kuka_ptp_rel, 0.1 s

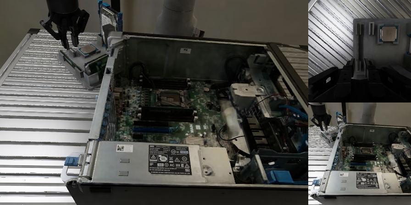R joints 4 -4 -36 -159 -20 155 51, 326 -202 112, -4 -9 -100, -94 33 0, 20. Camera 722 256 465, -64 -27 -72, -46 88 8

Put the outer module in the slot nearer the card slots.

PTP_REL {A1 -0.01, A2 0.71, A3 0.18, A4 -0.01, A5 0.74, A6 0.64, A7 -0.46}
GRIP(19.7)
